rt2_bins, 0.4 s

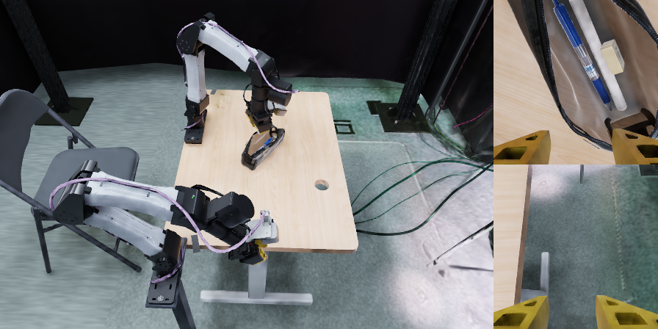R 265 -312 140, 69 0 -72, -1 -100 -1, 29. L 246 191 116, -3 1 -100, 48 -88 -2, 38. Camera 241 -775 953, -2 68 -73, 100 4 0

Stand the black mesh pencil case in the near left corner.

0 128 128 128 128 128 128 175 123 131 127 129 128 183 153
